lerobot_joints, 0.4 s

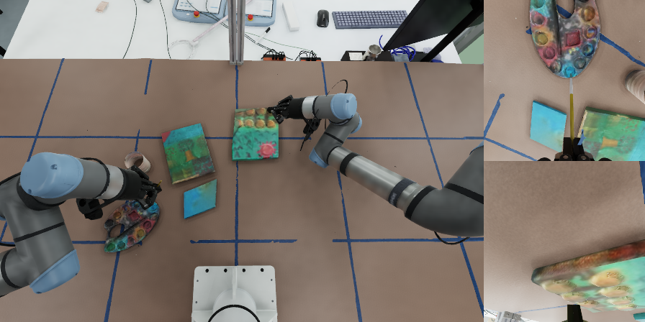R joints 45 -41 33 6 112 199, 692 -142 53, 38 64 -67, -86 52 0, 0. L joints -30 -98 -122 -110 -106 -194, 347 238 165, 14 -24 -96, 87 49 1, 5. Camera 194 -4 829, 34 -2 -94, -1 -100 2
{"right_j1.pos": 45.4, "right_j2.pos": -40.8, "right_j3.pos": 33.1, "right_j4.pos": 6.3, "right_j5.pos": 111.5, "right_j6.pos": 199.4, "right_grip.pos": 0, "left_j1.pos": -29.8, "left_j2.pos": -98.1, "left_j3.pos": -121.6, "left_j4.pos": -110.1, "left_j5.pos": -106.3, "left_j6.pos": -193.8, "left_grip.pos": 5}

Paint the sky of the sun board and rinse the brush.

{"right_j1.pos": 44.9, "right_j2.pos": -39.2, "right_j3.pos": 29.1, "right_j4.pos": 8.8, "right_j5.pos": 111.1, "right_j6.pos": 199.4, "right_grip.pos": 0, "left_j1.pos": -28.7, "left_j2.pos": -98.2, "left_j3.pos": -118.3, "left_j4.pos": -113.4, "left_j5.pos": -105.4, "left_j6.pos": -194.4, "left_grip.pos": 0}
